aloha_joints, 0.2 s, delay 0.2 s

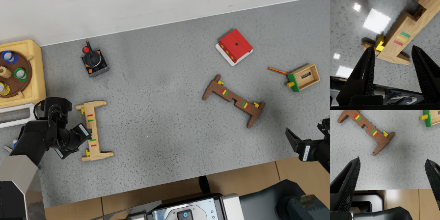R joints -1 56 -51 35 0 4, 214 -332 242, 68 0 -74, -5 -100 -5, 78. L joints -9 115 -76 47 -6 -38, 319 265 64, -4 -11 -99, 50 -86 8, 45. Camera 199 27 902, 20 -4 -98, -20 -98 0
[-0.158, 2.006, -1.331, 0.821, -0.108, -0.665, 0.50, -0.012, 0.980, -0.886, 0.614, 0.005, 0.068, 0.87]

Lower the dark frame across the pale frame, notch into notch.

[-0.016, 1.928, -1.161, 0.741, -0.254, -1.098, 0.45, -0.110, 1.727, -1.505, 1.051, 0.140, 0.379, 0.55]
